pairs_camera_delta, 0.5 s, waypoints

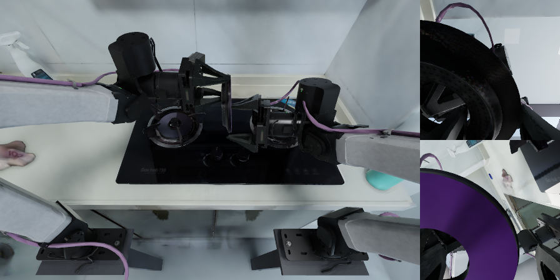R 55 -44 456, -96 -6 26, 5 91 40, 75. L 28 -115 401, 100 4 -3, 0 -60 -80, 41. Camera 544, 0 -60 -80

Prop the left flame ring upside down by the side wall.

R: position x=+0 y=+1 z=+1 rotation rx=-0.3 ry=+0.1 rz=+0.0 grip=-75 | L: position x=+0 y=-1 z=+0 rotation rx=+0.1 ry=+0.0 rz=-0.1 grip=-41
